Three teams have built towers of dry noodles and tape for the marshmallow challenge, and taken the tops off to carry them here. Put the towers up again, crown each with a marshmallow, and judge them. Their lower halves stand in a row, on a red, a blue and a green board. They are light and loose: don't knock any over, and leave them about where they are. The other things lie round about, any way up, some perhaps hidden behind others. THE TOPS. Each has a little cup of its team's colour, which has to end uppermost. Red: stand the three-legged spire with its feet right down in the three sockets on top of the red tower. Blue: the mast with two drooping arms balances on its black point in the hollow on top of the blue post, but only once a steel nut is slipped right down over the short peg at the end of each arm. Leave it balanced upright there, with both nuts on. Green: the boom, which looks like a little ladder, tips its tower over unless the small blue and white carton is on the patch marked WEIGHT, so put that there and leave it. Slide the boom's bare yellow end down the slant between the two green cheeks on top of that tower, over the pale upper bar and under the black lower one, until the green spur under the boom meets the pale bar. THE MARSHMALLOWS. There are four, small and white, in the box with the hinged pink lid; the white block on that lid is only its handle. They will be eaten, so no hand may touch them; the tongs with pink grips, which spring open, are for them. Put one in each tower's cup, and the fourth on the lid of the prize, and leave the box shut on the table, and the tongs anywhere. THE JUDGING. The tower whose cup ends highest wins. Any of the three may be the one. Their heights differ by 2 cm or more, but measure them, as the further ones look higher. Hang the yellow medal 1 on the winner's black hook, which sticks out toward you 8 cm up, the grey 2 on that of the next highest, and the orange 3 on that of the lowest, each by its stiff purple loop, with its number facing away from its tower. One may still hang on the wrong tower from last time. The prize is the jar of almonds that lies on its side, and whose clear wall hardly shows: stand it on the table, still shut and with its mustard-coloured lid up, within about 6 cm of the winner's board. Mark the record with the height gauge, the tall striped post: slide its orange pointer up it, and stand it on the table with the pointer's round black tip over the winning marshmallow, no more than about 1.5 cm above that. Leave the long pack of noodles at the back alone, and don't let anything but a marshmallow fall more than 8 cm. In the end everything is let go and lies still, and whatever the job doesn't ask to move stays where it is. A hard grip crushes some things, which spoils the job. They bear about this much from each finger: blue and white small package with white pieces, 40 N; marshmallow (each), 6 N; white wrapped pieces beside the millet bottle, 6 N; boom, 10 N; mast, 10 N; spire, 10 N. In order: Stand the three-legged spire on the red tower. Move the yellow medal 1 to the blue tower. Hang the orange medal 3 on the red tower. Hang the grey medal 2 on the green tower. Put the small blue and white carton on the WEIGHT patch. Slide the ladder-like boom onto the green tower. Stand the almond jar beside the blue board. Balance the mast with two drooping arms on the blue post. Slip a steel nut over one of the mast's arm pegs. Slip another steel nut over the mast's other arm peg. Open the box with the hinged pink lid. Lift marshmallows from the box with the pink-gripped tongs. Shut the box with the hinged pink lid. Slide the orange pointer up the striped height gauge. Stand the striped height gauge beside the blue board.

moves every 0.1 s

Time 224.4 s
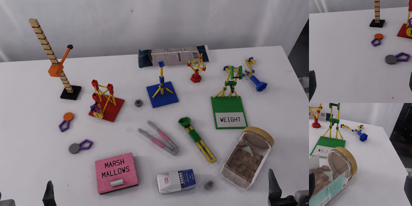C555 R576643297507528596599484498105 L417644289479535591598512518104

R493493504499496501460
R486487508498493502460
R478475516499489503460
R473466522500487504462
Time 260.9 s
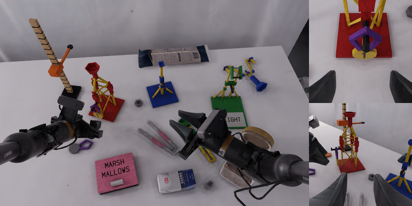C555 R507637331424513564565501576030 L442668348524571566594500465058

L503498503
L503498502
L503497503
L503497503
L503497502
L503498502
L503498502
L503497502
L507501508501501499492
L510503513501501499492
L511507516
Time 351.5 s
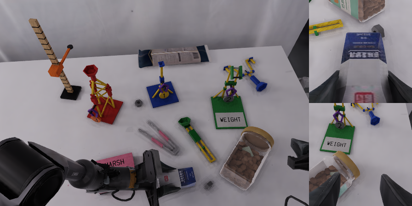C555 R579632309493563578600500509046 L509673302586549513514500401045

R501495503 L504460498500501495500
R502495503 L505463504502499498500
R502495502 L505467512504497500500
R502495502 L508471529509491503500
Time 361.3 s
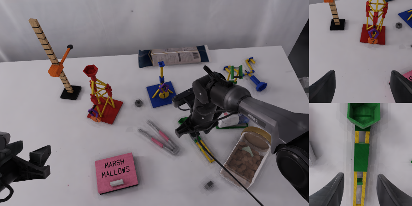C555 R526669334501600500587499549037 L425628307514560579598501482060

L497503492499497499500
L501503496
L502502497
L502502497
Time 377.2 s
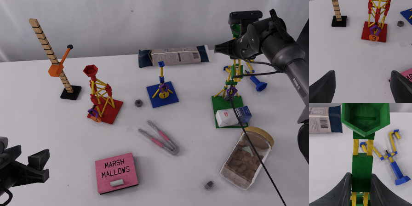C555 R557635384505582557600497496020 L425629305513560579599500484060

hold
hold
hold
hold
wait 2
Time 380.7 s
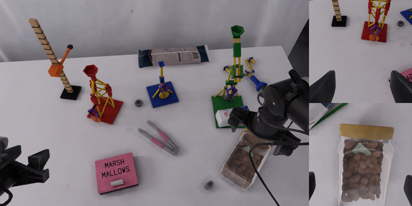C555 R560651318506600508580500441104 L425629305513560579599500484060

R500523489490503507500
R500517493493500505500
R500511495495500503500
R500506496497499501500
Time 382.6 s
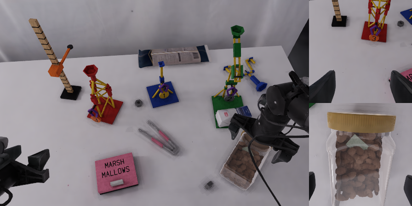C555 R560657316500600498580499439104 L425629305513560579599500484060

R499521499491500508500
R498520499491500508500
R498515500494500506500
R498512501495500505500
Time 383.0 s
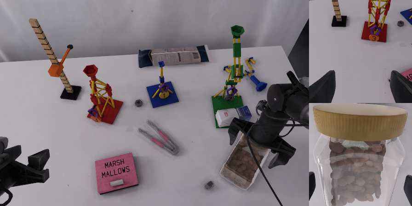C555 R560664315492599487579498439104 L425629305513560579599500484060

R499509502496500504500
R499509502497500504500
R499506503498500503500
R499505504498500503500
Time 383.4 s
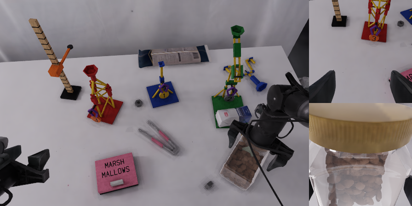C555 R560667314489598482579498439104 L425629305513560579599500484060

R499506504498500503500
R499505505
R499502504
R500499504
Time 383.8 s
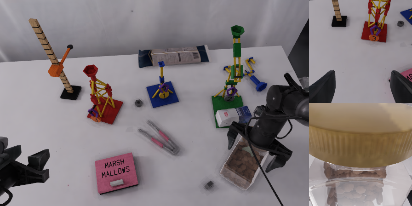C555 R559669314487597479580498440104 L425629305513560579599500484060

R500498505
R500498505
R500498505
R500498505
R499498505
R499499504
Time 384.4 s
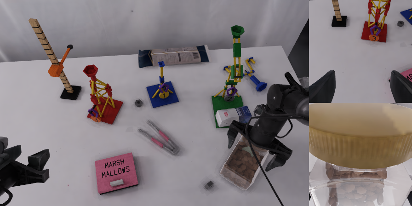C555 R559669315487597480580498439104 L425629305513560579599500484060

R500499502
hold
hold
R500499502500500500466
R500499501500500500466
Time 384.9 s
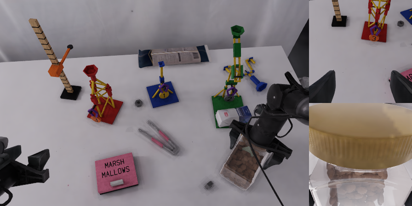C555 R559669315486597480580499439088 L425629305513560579599500484060

R499500501500500500479
R500500500500500500487
R500500500500500500487
R500500500500500500487
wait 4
R499491500502500499490
R498482501505500497490
R499474502509500494490
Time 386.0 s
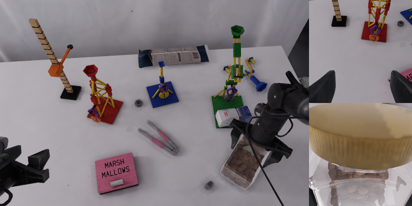C555 R559667316487598483579500439084 L425629305513560579599500484060

R500468502512500492490
R501467502514500490490
R502469501514500489490
R500471506516499490490
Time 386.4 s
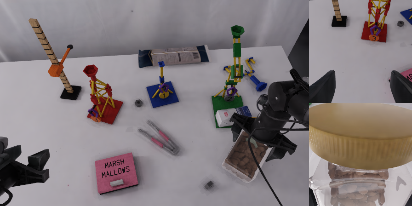C555 R559658317496600497580501440084 L425629305513560579599500484060

R498473511519497491490
R492475523524493495490
R486476533528490498490
R481474539531487500490
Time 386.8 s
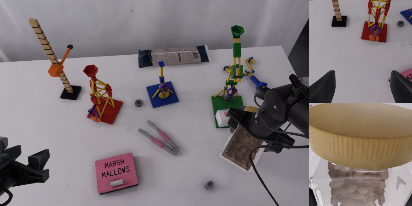C555 R556652323499598519584511446084 L425629305513560579599500484060

R478472542532485501490
R477467541533484501490
R477464541533484502490
R477460539533484501490
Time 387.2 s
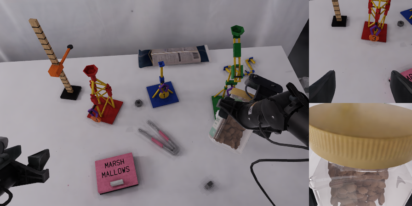C555 R549646334491588546590527465084 L425629305513560579599500484060

R477456538534484501490
R477455537534484499490
R478455537535484498490
R478459537534484497490
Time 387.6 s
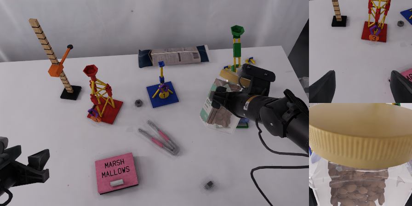C555 R543638344482572568593534489084 L425629305513560579599500484060

R478462536534484496490
R478469534532483494490
R477474532531483493490
R476478530530483492490
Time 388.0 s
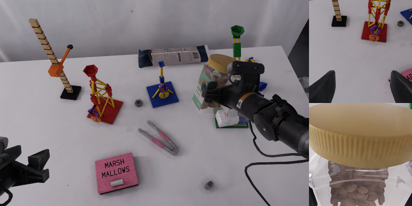C555 R537635354473553580595528513084 L425629305513560579599500484060

R476481528530484492490
R476484524530484492490
R477486521530485492490
R478490516528486494490
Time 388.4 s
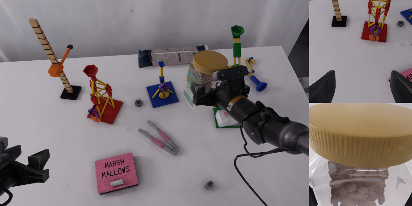C555 R531638360464539585593515532084 L425629305513560579599500484060

R479493513527487494490
R483497509523490496490
R486500506520492498490
R491501504515495501490
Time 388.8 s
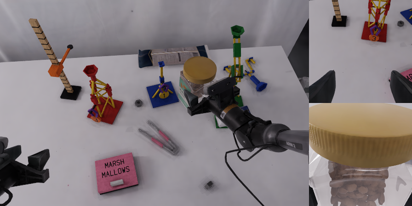C555 R526647363456527586589501545084 L425629305513560579599500484060

R493501503512497502490
R495500503510498503490
R496501503509499503490
R497500503508499504490
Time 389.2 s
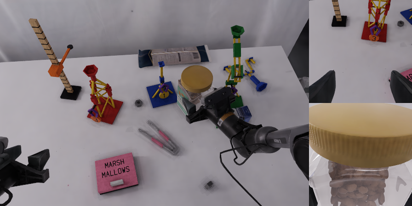C555 R525655363455526586588499547084 L425629305513560579599500484060

R497499503508499503490
R497496502506499503490
R498493501504500502490
R499493500503500501490
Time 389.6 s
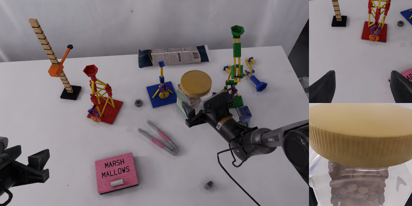C555 R525659363455526585588499547084 L425629305513560579599500484060

R500498499501500500490
R499497499
R499497499
R499497499
R499497499
R499496499
R499496499
R499497499
R499497499
R499497499
R499497499
R499497499
R499497499
R499497499
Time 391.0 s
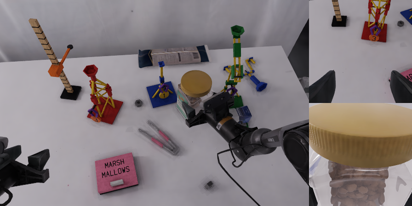C555 R525659363455526586588499547084 L425629305513560579599500484060

R499497499
R499497500
R500497500
R500497500501500500520
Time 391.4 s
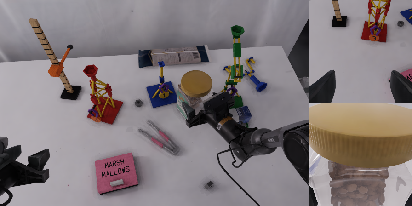C555 R525659363455525586588499547086 L425629305513560579599500484060

R500497500501500500520
R499498500501500501514
hold
hold
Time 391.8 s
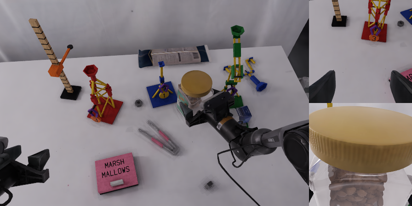C555 R525658363455523586588498547102 L425629305513560579599500484060

hold
hold
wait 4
R504501491
R509500483498500499500
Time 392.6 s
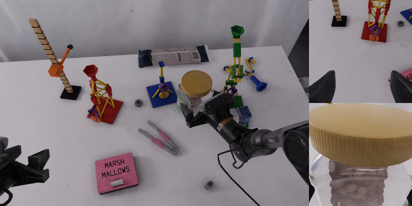C555 R526659361455525586589499546102 L425629305513560579599500484060

R513495473
R515488470
R523487473501500500500
R529487478501501500500
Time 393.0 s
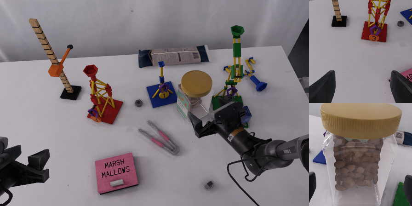C555 R532657352457527586589500545102 L425629305513560579599500484060

R543491491501504501500
R554493502500507501500
R563494512499508503500
R566494516499508505500
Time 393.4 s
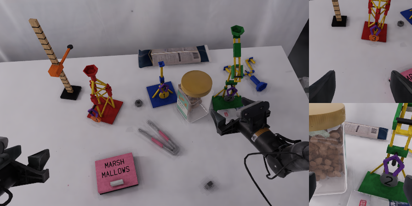C555 R551656353464527589593503537102 L425629305513560579599500484060

R566496524498506505500
R565499530498504505500
R565511531497500501500
R566521529496497497500
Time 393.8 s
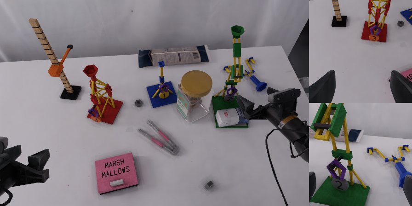C555 R573656364467526591595508532102 L425629305513560579599500484060

R561530522496495493500
R556534516496495491500
R542533514496495491500
R532530515497496492500
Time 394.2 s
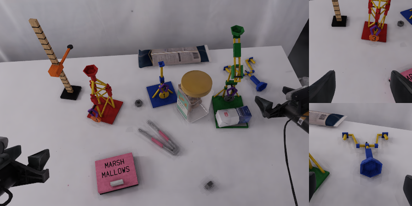C555 R589667370465532588593503536102 L425629305513560579599500484060

R515521517498497495500
R503514519499498497500
R499507514
R499503509
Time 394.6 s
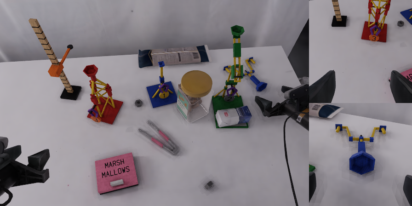C555 R591671375464534587593501538102 L425629305513560579599500484060

R501501505
R502500503
R502500503
R502500503
R502500503
R502500503
R502500503
R502500502
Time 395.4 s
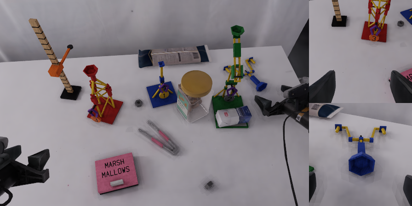C555 R591671375464534587593500538102 L425629305513560579599500484060

hold
hold
hold
R499502505500500500460
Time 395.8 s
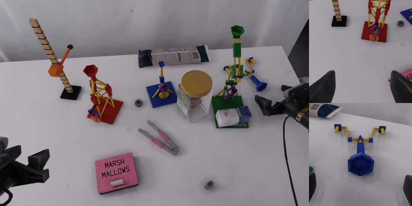C555 R591671376464534587593500538096 L425629305513560579599500484060

R497503510500500500460
R495504513500500500467
R495504514500501500486
R496504514
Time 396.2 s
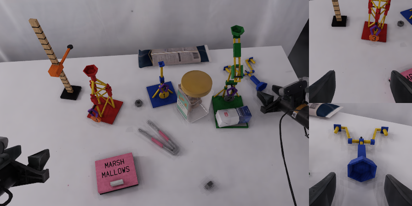C555 R589673379464535587592500538056 L425629305513560579599500484060

R497504512
R498503509
R499502508
R499502508
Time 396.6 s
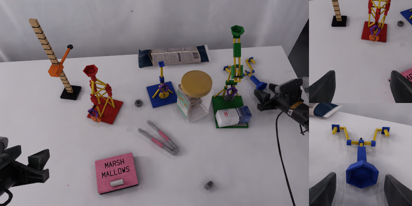C555 R588674382464535587593500538056 L425629305513560579599500484060

R499501507
R498501506
R498501506
R499501505
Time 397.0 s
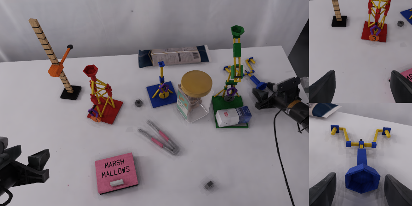C555 R587675384464535587593500538056 L425629305513560579599500484060

R500500503
hold
hold
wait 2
R501499501501500500495
